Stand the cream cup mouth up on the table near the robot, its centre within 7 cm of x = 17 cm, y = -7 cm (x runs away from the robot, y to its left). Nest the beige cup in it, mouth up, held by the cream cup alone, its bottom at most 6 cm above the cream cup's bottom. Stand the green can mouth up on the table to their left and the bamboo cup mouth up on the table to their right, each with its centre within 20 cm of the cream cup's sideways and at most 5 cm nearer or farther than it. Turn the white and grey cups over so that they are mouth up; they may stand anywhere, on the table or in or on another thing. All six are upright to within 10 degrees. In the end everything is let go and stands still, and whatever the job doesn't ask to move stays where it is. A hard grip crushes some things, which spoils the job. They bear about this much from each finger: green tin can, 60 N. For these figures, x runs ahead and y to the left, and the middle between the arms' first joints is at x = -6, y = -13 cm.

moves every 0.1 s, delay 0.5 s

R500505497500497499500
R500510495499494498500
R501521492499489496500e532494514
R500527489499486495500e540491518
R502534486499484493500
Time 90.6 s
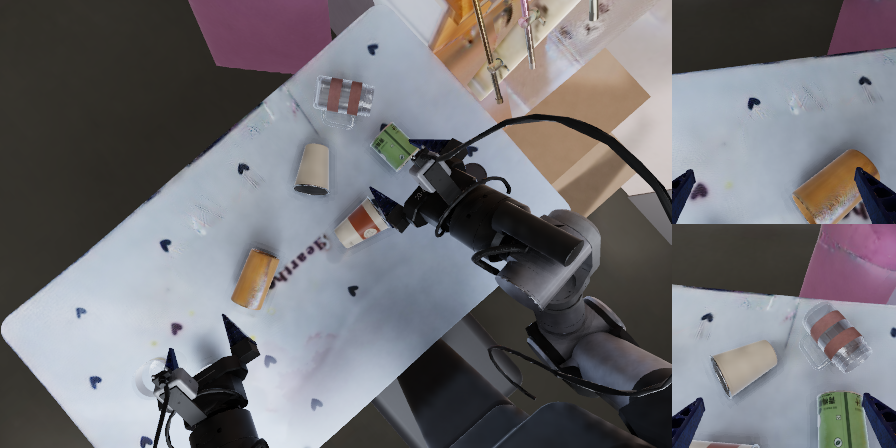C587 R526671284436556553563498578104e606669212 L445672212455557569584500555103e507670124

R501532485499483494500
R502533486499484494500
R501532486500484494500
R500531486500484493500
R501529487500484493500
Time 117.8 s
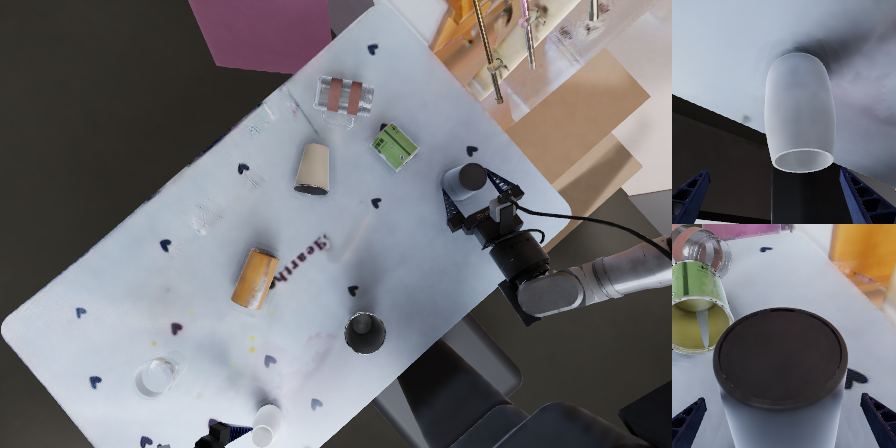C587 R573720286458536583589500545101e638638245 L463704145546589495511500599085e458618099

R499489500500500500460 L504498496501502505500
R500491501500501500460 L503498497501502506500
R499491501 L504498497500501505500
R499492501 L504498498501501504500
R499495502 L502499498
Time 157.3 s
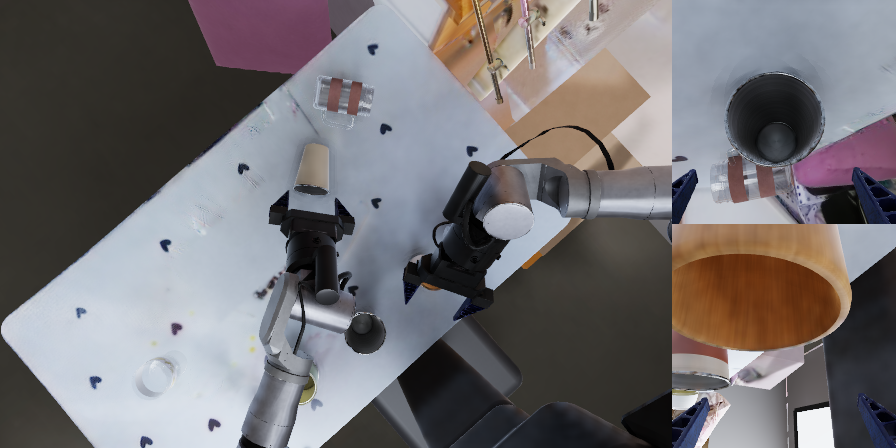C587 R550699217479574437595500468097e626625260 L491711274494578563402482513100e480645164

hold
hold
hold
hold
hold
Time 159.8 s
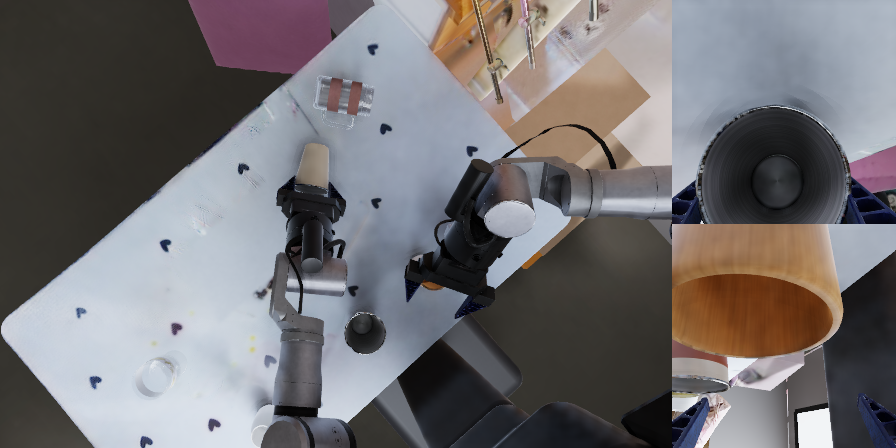C587 R551699217479575437595500468097e626625260 L490725284495577564403482515078e495642178

L502490502e491493500
L501495502
L502498502
L501498502
L501498501
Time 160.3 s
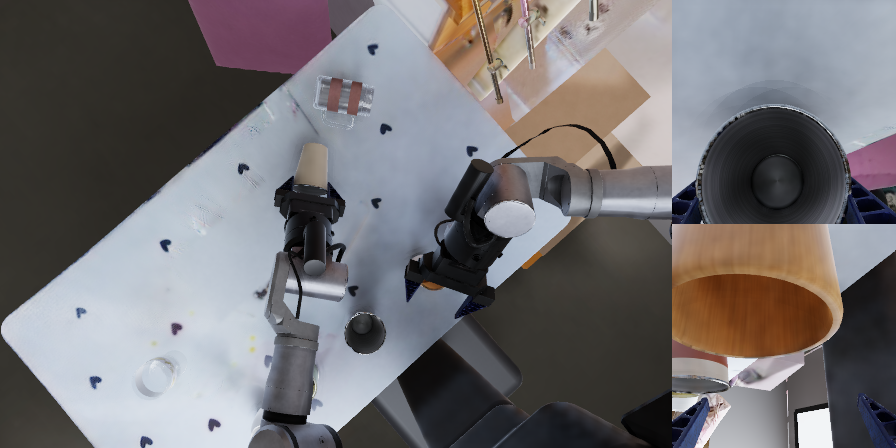C587 R551699217479575437595500468097e626625260 L489720284495577563402483514078e491642176

hold
hold
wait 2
L501492497498498500490
L502484494496497500490
L506467489493495500490
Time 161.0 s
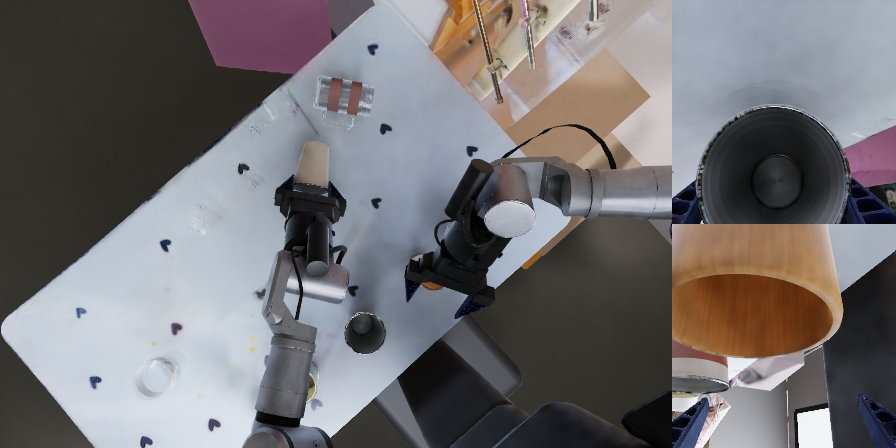C587 R551699217479575437595500468097e626625260 L490718284495577563403482514078e488640175

L508456484491493500490
L512448483491493499490
L513450480490493499490
L511455478490493499490
L511459476490493499490
L511468474490492499490
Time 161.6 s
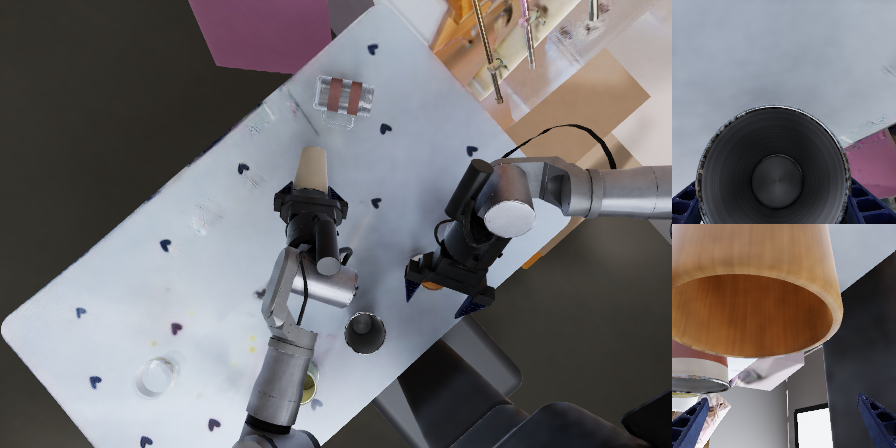C587 R551699217479575437595500468097e626625260 L490710279491583555402483509078e484637175

L512474474490492498490
L513482471489493498490
L512485471490493498490
L513490470490492497490
L513493469490492497490
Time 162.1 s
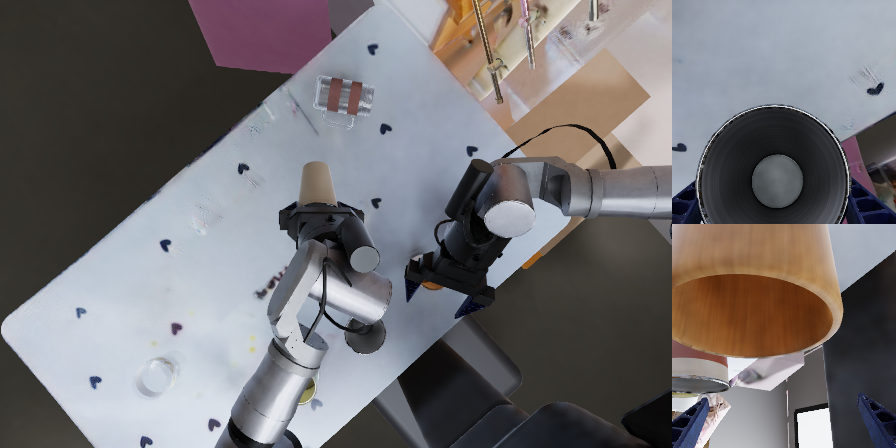C587 R551699217479575437595500468097e626625260 L495689266486592536401486497078e480626178

L514496468489492497490
L513497468489492496490e498489502
L513498468490493496490e495488500
L509498468490493497490
L512500466489493496490
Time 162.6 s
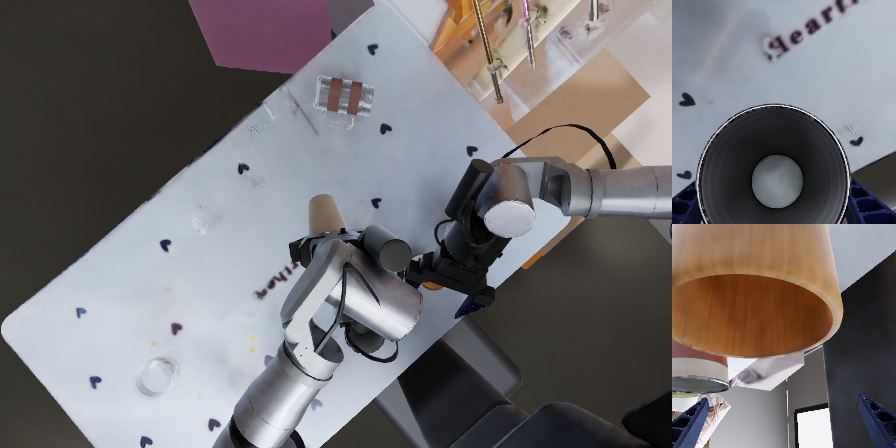C587 R551699217479575437595500468097e626625260 L501681250486598515402488484078e480621181

L513501467489492495490
L513501467489492495490e493495496
L513501467490492494490e493501495
L508500472491493495490
L510502474488496491490
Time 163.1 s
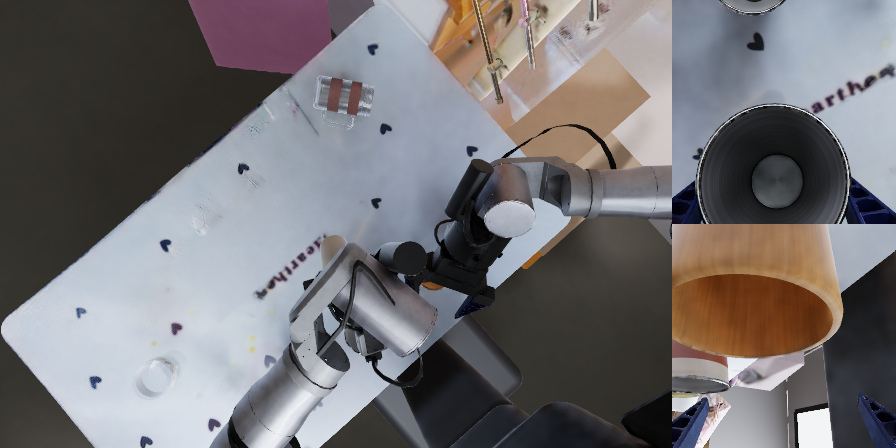C587 R551699217479575437595500468097e626625260 L508680231493599491405491471078e479619181

L503501486492497495490
L499502496497498499490
hold
hold
hold
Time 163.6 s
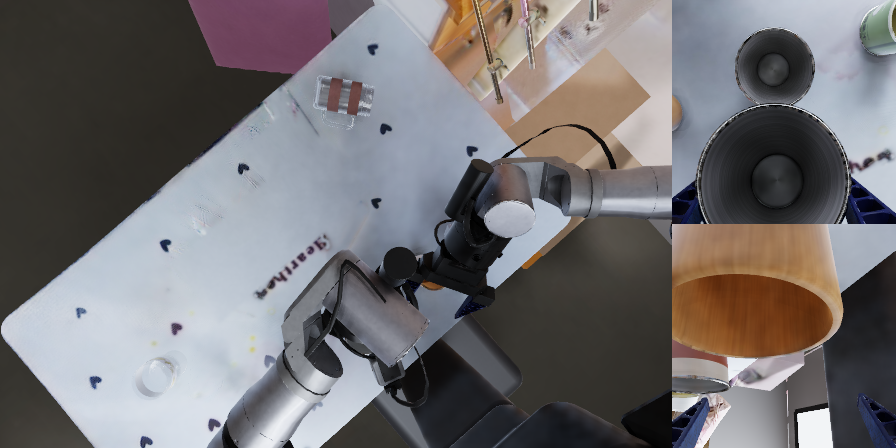C587 R551699217479575437595500468097e626625260 L515680216508596472408496462078e478620179

L502499496498499499490
L503498492497497498490
L505497486494494497490
L506497482492492497490e488423502
L496498491496494502490e496441502
L495500491495495500490
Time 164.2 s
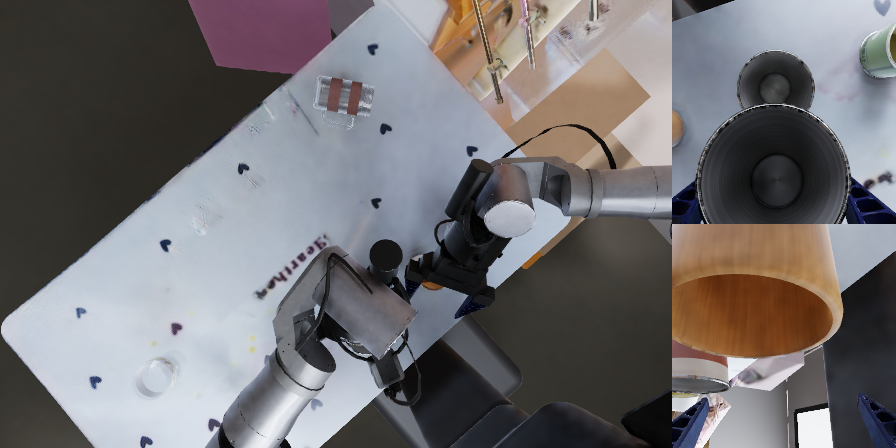C587 R551699217479575437595500468097e626625260 L515681214510594469408496460078e477616179

L503500488493494496490
L502501492495495497490
L502501494494495496490e501494501
L502502493492493494490e502494502
L499503496492492494490
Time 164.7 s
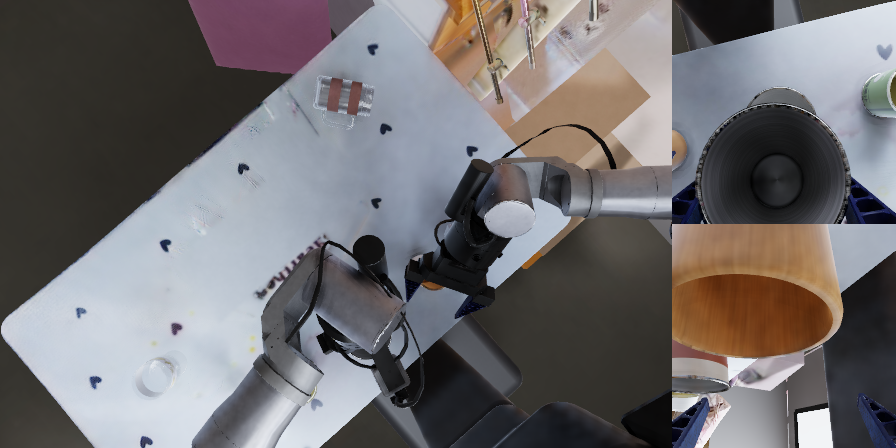C587 R551699217479575437595500468097e626625260 L518679208519590460412497452078e474600180

L501503495492492494490
L501503496495494496490
L502504497495495495490e502498502
L502504497494494494490e504499503
L497505499496496498490
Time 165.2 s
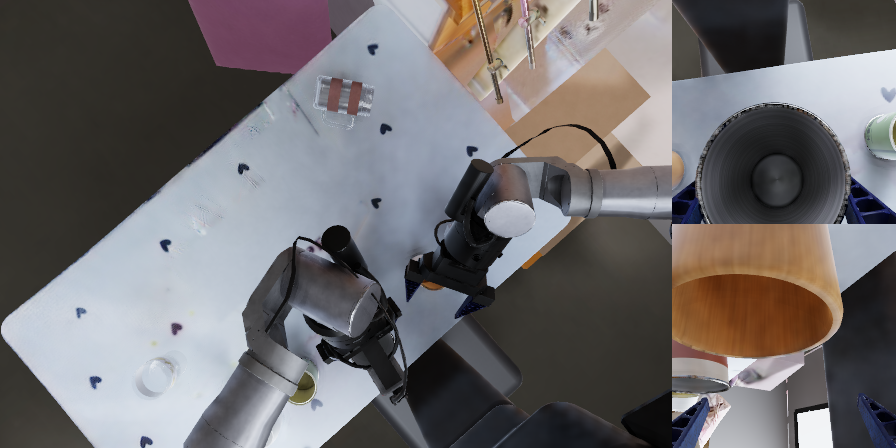C587 R551699217479575437595500468097e626625260 L519680204531583453417498444078e474600179

L499503499498498498490
L502502498498498498490
L501502499e502497502
Le503496502
hold
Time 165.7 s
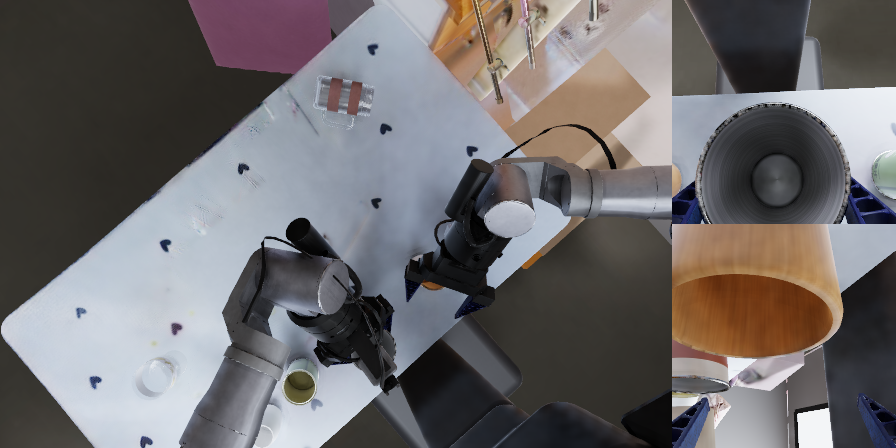C587 R551699217479575437595500468097e626625260 L520681203543574449424499435078e475602180

hold
hold
hold
hold
L500505500
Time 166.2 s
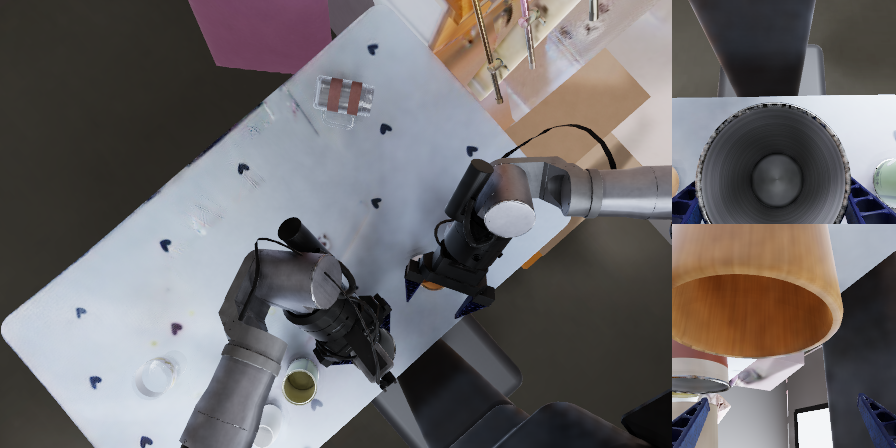C587 R551699217479575437595500468097e626625260 L521682202546572448425500434078e475602180

L499511500
L499519500
L499525500
L500525500
L500523500
L500521500
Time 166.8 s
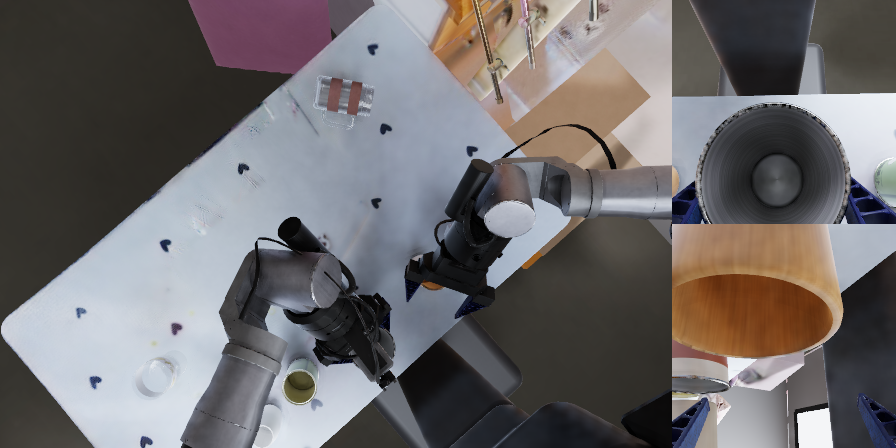C587 R551699217479575437595500468097e626625260 L520684203545572448425500434078e476604181

L500519500
L500511500
L499508500
L499509500
L500509499
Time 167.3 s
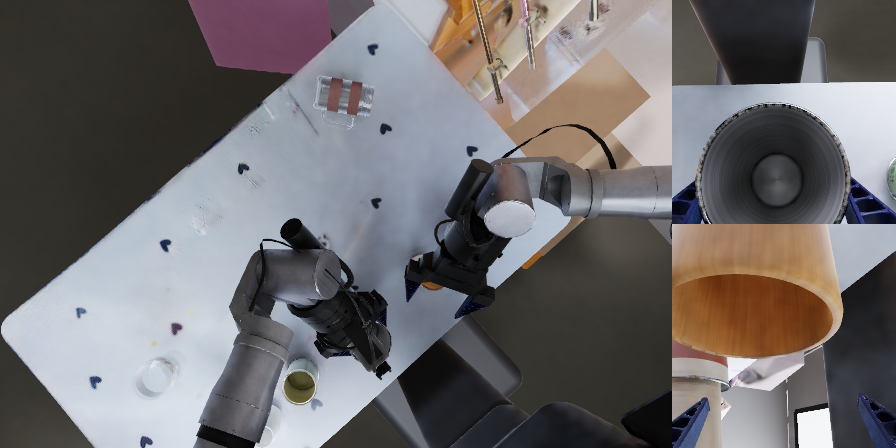C587 R551699217479575437595500468097e626625260 L520695203545572448425500434078e478610182

L500508500
L500507500
L500507500
L500505500
L500505499e501509498
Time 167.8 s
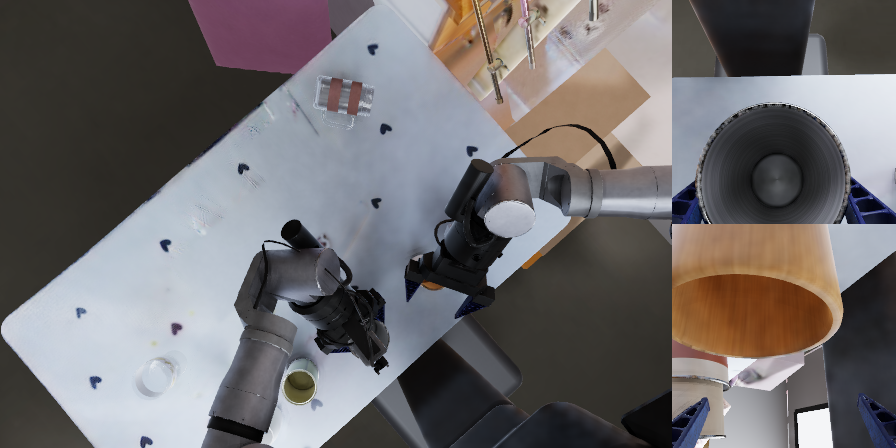C587 R551699217479575437595500468097e626625260 L520700203546572448425500434078e480614183

L500506499e501510498
L502503500
L500502501
L500503500
L500502500
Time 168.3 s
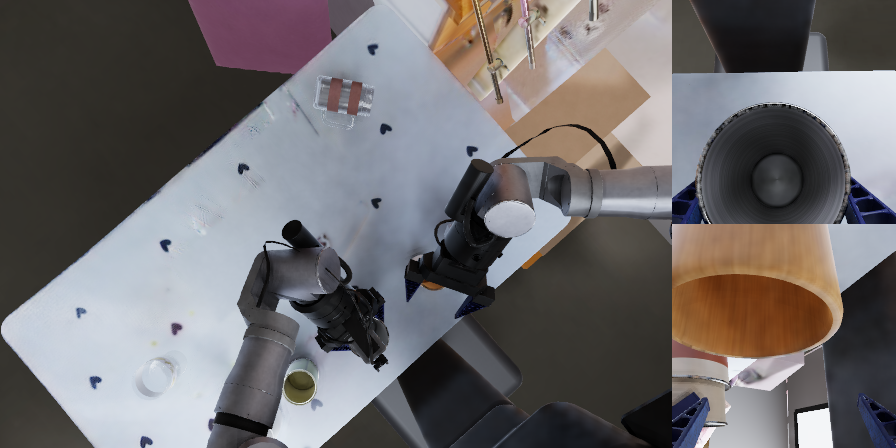C587 R551699217479575437595500468097e626625260 L520703203545572448425499434078e481616183

hold
hold
hold
hold
L500501499500501500526
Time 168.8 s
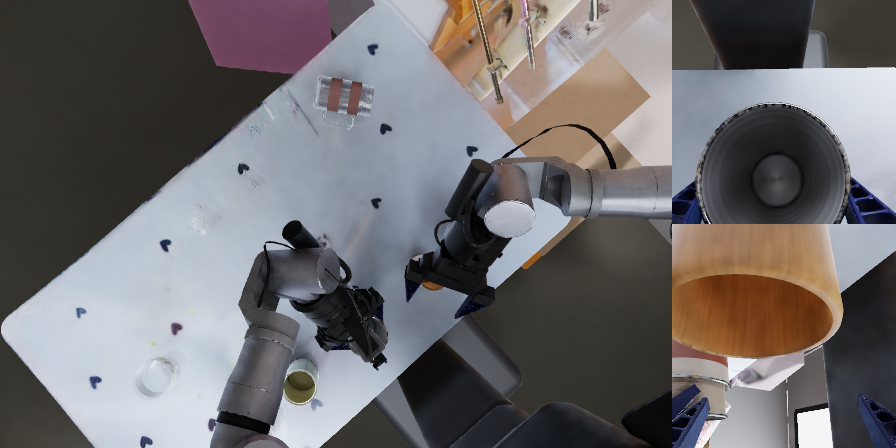C587 R551699217479575437595500468097e626625260 L520704203546572448425500434078e481619182

L500501499500501500526
L500500500500500500523
L500500500500500500505
hold
hold
hold
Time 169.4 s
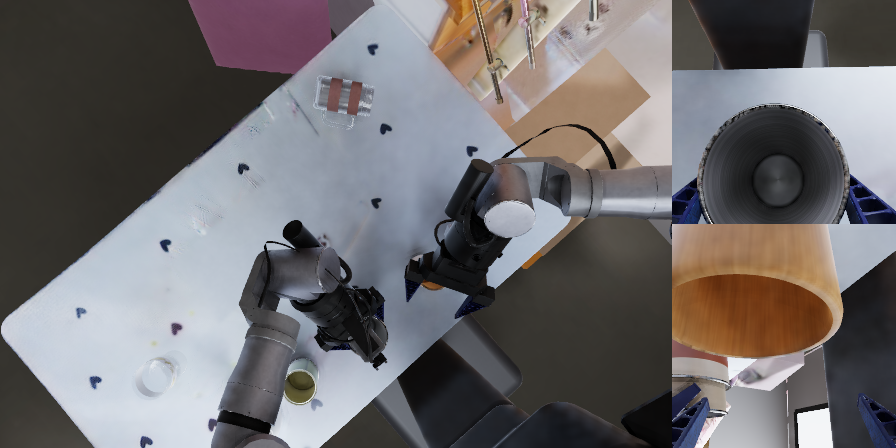C587 R551699217479575437595500468097e626625260 L520704203545572448425500434098e482619182

L497495503
L495490505
L491479512
L488471517
L487465519
L488463518
L489462515
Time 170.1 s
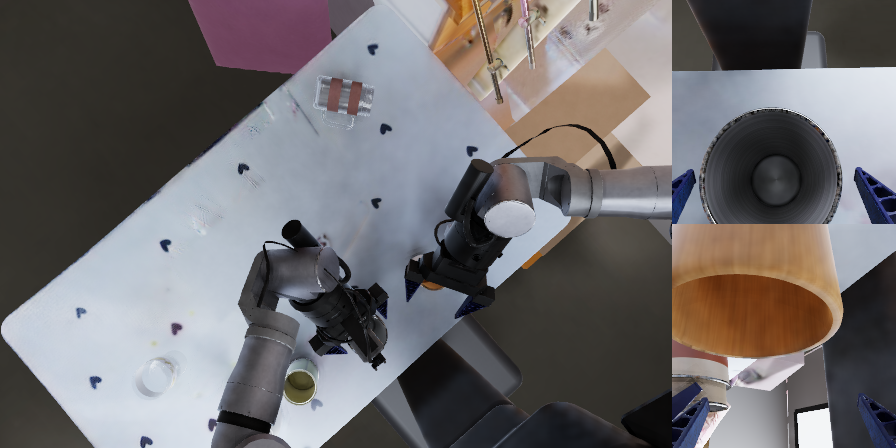C587 R551699217479575437595500468097e626625260 L519703203545572447425499434103e482618183

L491463513
L494472510
L496481508
L499491504
L500496502
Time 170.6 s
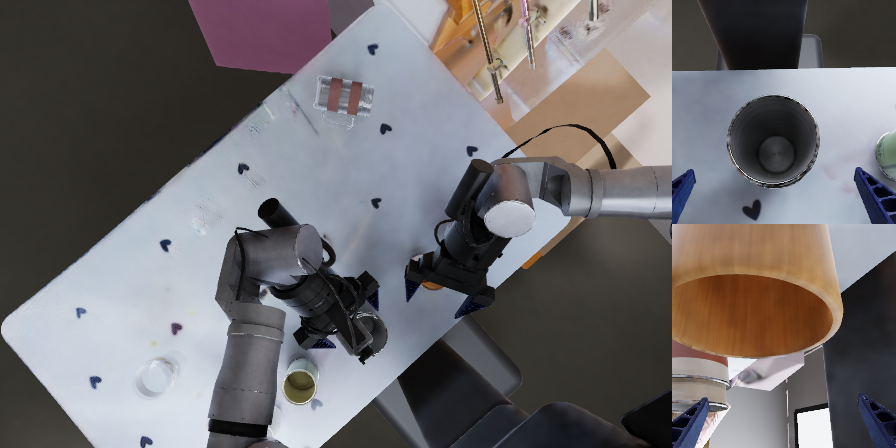C587 R551699217479575437595500468097e626625260 L513686210545572447425499434103e484611186

hold
hold
L501499501
L501499501
hold
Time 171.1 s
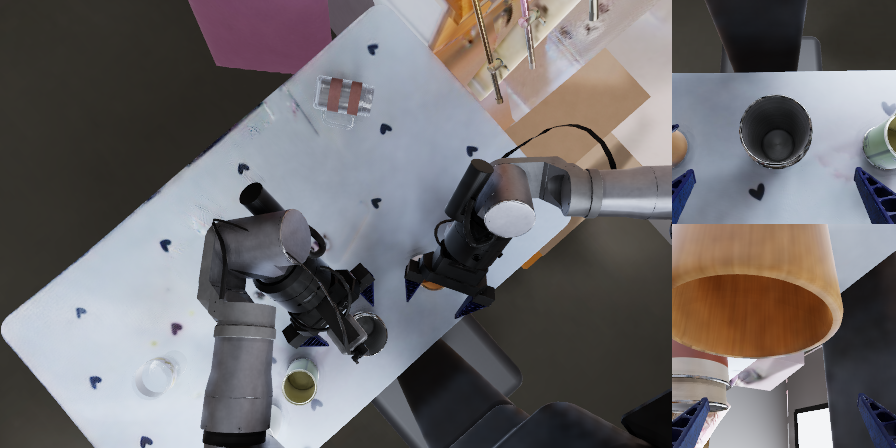C587 R551699217479575437595500468097e626625260 L511678213545572448425499434103e485607187

hold
hold
hold
hold
hold
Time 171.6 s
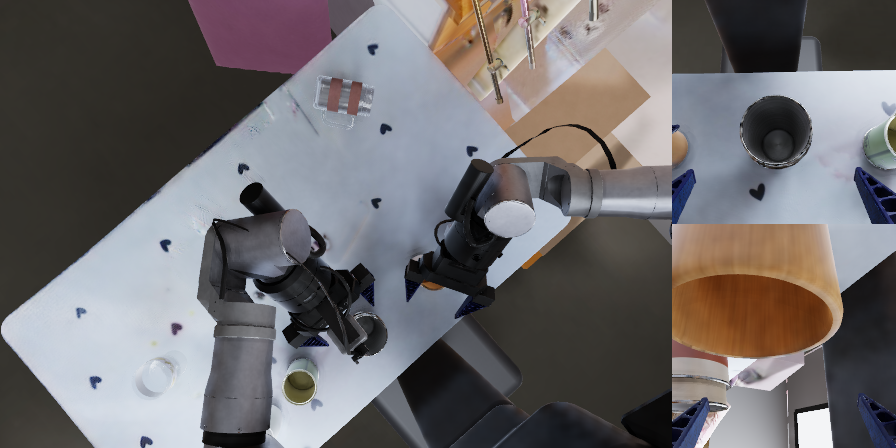C587 R551699217479575437595500468097e626625260 L511677213545572448425500434103e485607187

hold
hold
hold
hold
hold
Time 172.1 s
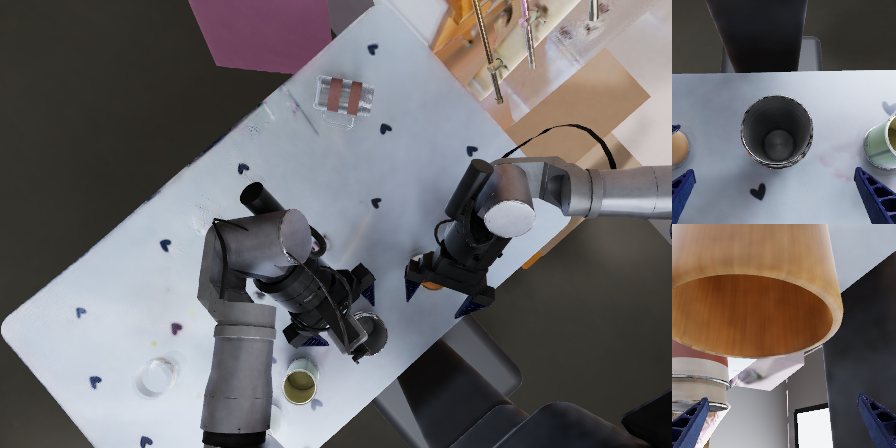C587 R551699217479575437595500468097e626625260 L511677213545572448425500434103e485607187

hold
hold
hold
hold
hold
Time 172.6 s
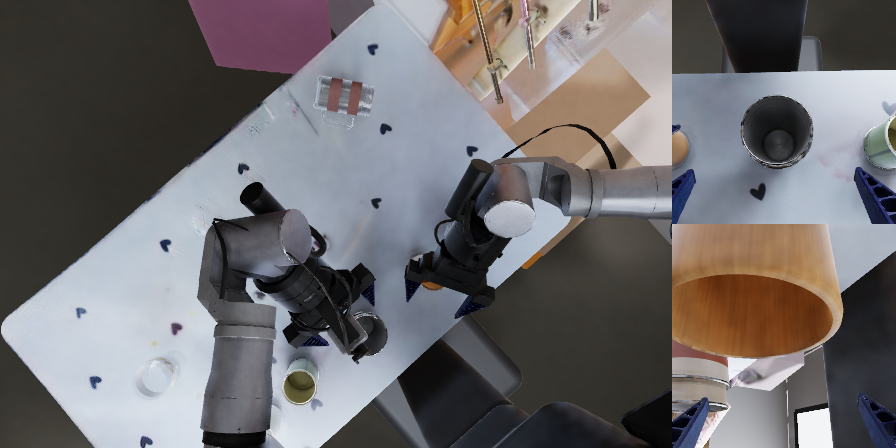C587 R551699217479575437595500468097e626625260 L511677213545572448425500434103e485607187

done
